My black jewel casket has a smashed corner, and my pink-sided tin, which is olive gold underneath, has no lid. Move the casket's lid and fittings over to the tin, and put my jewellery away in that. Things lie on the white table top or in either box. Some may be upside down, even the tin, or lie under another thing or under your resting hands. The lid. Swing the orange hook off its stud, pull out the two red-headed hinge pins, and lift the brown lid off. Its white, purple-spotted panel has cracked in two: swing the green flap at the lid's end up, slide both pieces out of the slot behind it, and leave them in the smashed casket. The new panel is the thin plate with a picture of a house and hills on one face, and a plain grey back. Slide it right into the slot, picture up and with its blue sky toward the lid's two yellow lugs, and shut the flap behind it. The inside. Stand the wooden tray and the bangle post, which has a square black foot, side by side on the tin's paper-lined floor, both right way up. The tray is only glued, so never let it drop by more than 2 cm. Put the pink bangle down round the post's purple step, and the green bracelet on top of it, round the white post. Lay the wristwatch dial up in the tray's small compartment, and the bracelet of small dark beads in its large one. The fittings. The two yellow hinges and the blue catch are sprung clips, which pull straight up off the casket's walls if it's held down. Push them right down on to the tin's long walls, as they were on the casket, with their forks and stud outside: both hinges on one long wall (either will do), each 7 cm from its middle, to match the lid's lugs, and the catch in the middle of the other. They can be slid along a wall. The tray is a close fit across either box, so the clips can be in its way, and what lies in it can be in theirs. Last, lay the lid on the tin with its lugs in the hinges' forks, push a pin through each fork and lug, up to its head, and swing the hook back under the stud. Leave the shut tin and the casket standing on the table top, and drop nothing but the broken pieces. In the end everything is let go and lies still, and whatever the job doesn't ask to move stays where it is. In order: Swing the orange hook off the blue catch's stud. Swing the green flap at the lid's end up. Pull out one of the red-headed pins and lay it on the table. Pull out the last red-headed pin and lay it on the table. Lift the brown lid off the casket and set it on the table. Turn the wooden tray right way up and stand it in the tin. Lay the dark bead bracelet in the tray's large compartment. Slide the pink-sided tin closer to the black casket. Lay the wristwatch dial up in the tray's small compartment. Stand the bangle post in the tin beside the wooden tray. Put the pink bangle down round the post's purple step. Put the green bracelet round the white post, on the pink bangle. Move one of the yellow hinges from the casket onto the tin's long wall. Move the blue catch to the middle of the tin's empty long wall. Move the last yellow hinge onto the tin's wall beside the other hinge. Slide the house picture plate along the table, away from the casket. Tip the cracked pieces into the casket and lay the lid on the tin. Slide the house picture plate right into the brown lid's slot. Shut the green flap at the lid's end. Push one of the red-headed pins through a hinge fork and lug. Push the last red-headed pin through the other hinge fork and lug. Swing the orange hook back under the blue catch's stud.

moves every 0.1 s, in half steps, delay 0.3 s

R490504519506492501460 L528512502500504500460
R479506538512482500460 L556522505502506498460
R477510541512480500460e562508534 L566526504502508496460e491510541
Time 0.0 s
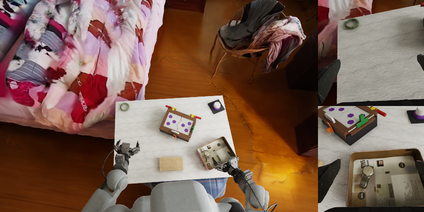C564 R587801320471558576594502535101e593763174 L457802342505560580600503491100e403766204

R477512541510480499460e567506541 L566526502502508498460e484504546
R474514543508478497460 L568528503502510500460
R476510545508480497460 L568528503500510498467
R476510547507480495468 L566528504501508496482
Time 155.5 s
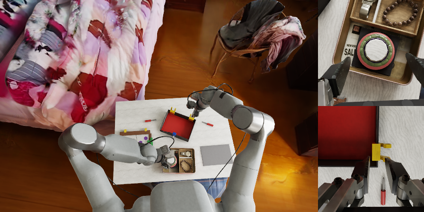C564 R557816385488599507538498593025e592680319 L517821315534594511530500405076e422689308

L510504578506502485460
L512502576504502482464e478534497
L510504578504502484478e478538497
L512502580504502482495
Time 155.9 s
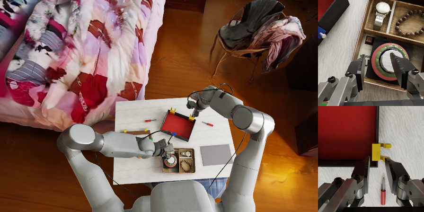C564 R557816385488599507538498593025e592680319 L520820326543590512528499404029e420691307

L514500580506502483500
L510502580506500485500
L512502576504502484500
L514502578504502484500
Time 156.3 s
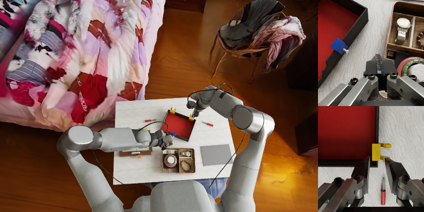C564 R557816385488599507538498593025e592680319 L523820340554583512525498403000e417697307

L512502580506502487500e505548509
L512506578506502487500e507554509
L514508578504502484500
L511512570503502488500
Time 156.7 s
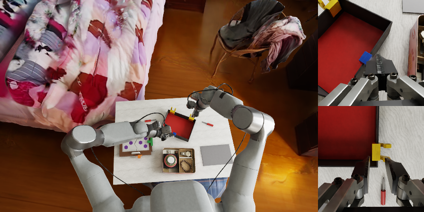C564 R557816385488599507538498593025e592680319 L526820355563576513522498403000e419703309

L506508549503500492500
L504518533503500494500
L505528523503500494500
L504530519503500494500
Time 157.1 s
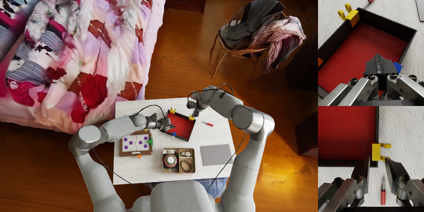C564 R557816385488599507538498593025e592680319 L528822368570570514520499402000e421712311

L502524516501502494500
L502520514
L502516514502500496500
L503512508e502526498
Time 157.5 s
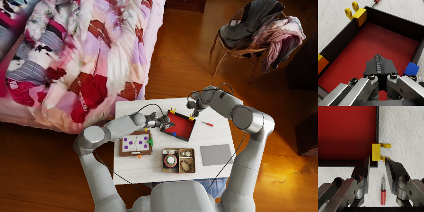C564 R557816385488599507538498593025e592680319 L529826372573566514520499402000e424718312

L501514506
L503512508501500496500
L503512510
L501510504
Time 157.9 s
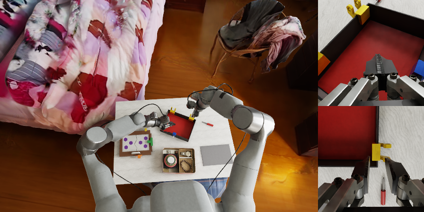C564 R557816385488599507538498593025e592680319 L529829374575565515519500402000e425722313

hold
hold
hold
hold
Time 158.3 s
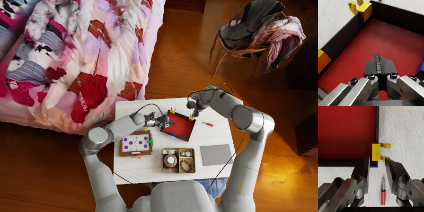C564 R557816385488599507538498593025e592680319 L529831376576564515519500402000e426725313

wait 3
R502510500
R504516501498502500500
R504518497
R502516496
R502514496
R504514499
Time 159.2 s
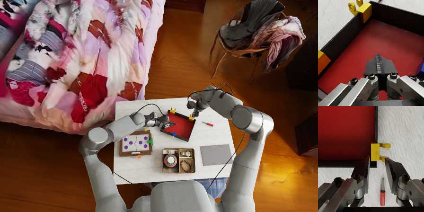C564 R557818385488599507538498593025e592681319 L530831376576564515519500402000e426725313

R504514499
R504512499
R504508499
R502504498
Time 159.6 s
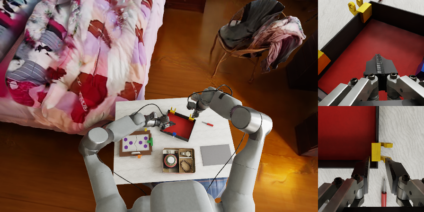C564 R557820385488599506538499592025e592683320 L530831376576564515519500402000e426725313

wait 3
R500516498 L506516503
R498530500502500498500 L512534503
R496536499 L512544502
R492528497 L508538501
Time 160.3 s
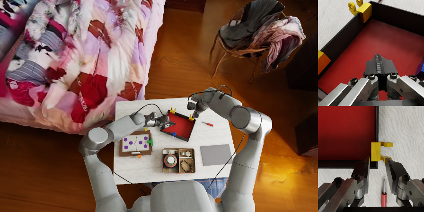C564 R558822385488599506538499592025e592684320 L530831376576563515519500402000e427726313

R494520499 L504526501
R496516503 L500520500
R496516503 L498518500e501524494
R496516501 L498518500e499524494
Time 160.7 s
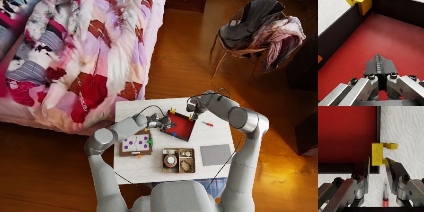C564 R558828384489599507538498592025e591687322 L532838376576563515519500402000e431731313

R498512502 L500510500
R500506500 L496514499
L496518498
L495522495
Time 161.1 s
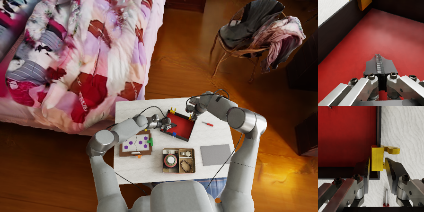C564 R557830385488599507538498592025e590689323 L533841377576563515519500402000e431734313

L493526493
L491528491
L489528489
L489528489
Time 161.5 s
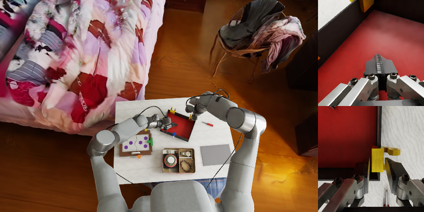C564 R557831385488599507538498592025e590690323 L534841378577562515519501402000e432735313

L489526489496500503500
L488526486495500505500
L488528486497500506500
L488526486497500506500
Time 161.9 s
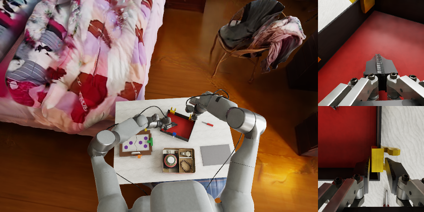C564 R557831385488599507538498592024e590690323 L534841378578561515519501402000e433736313

L488526486497500506500
L488526486497500506500
L488526486495500505500
L488526486495500505500
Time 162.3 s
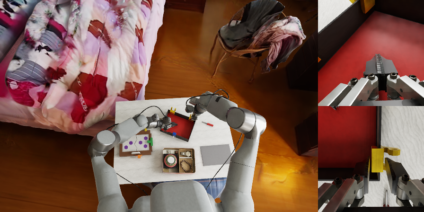C564 R557831385488599507538498592024e590690323 L534841378578561516519501402000e433736313

L488526486497500506500
L488526486497500506500
L488526486497500506500
L488526486495500505500
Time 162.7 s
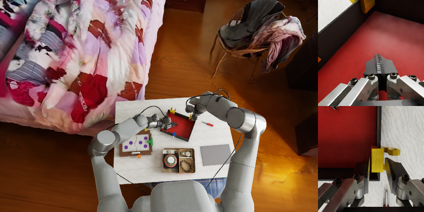C564 R557831385488599507538497592024e590690323 L534841378578561516519501402000e433736313

L488526486495500505500
R500500500500500500476 L488528486497500506500
R500500500500500500476 L488526486497500506500
R498500502502500500484 L488526486497500506500
R498500502502500500484 L486528486495500505500
